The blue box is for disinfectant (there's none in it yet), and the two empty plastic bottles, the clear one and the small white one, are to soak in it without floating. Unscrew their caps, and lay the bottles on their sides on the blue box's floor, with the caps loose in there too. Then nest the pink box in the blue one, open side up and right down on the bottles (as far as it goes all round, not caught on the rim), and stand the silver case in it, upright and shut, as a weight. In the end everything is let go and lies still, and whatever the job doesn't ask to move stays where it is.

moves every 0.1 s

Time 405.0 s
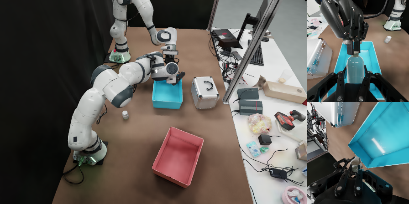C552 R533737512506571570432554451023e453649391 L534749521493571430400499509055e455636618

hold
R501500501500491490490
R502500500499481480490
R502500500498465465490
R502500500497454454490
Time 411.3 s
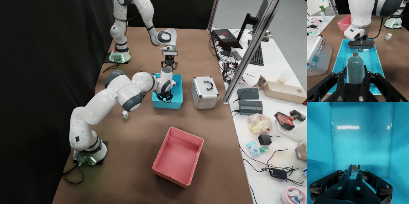C552 R524792479499600500600501492023e465664397 L534753525494571430400500509055e457636619

R499500499500500500539
R499500500500500500539
R500499500500500500539
R500499500500500500530
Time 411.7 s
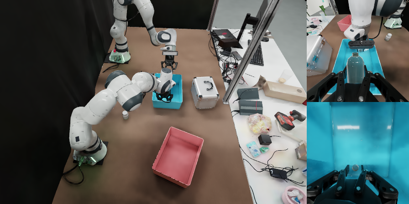C552 R524792479499600500600501492051e465664397 L534753525494571430400500509055e457636619

R500499500500500500517
hold
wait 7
R500492500
R499485499
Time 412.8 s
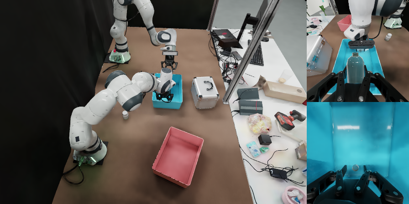C552 R524791479499600501600501492062e464663396 L534753525494571430400500509055e457636619

R498464498
R497445497
R493428495500501500500
R488419494500502501500
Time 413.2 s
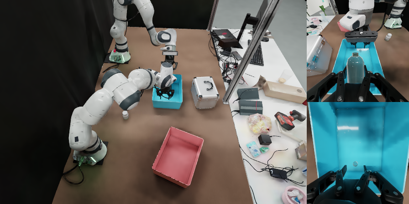C552 R525780480501600500600499491062e462659394 L534753525494571430400500509055e457636619

R475429488500509501500 L500503500504500500490
R465444484500515501500 L500506500507500500490
R451466477500525501500 L500512500515499499490
R441482472500533501500 L502517499521498499490
